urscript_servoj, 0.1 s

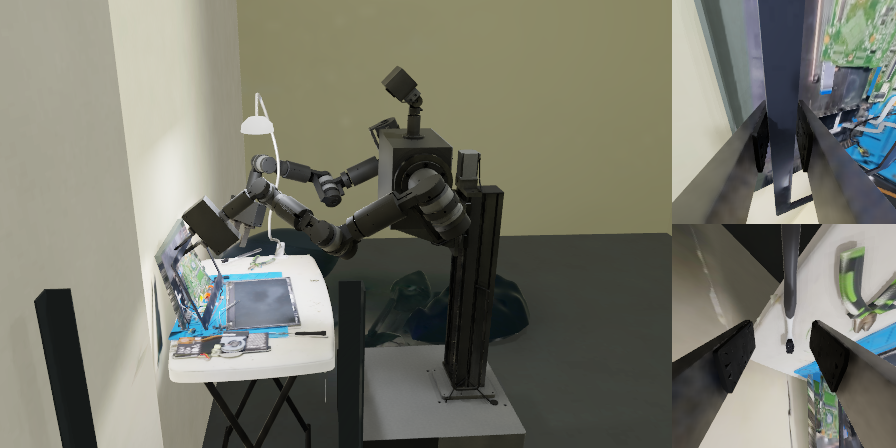R joints 155 -92 60 51 34 -89 -15, 650 -267 65, 28 25 -93, -67 74 0, 46. L joints -145 -105 146 -56 7 70 31, 772 136 204, 79 0 -61, -61 1 -79, 18. Torso joints 503. Base. Head 0 46. Camera 428 1773 871, -6 -94 -34, -100 7 0
servoj([2.7090, -1.6065, 1.0423, 0.8845, 0.5966, -1.5553, -0.2681]) # right
rq_move(120) # right
servoj([-2.5233, -1.8405, 2.5564, -0.9721, 0.1195, 1.2252, 0.5375]) # left
rq_move(201) # left
set_torso([0.503])
set_base([0.000, 0.000, 0.0000])
set_head([0.0003, 0.7973])

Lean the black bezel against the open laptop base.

rq_move(119) # right
servoj([-2.5241, -1.8411, 2.5560, -0.9692, 0.1194, 1.2231, 0.5377]) # left
rq_move(215) # left
set_head([-0.0002, 0.7963])
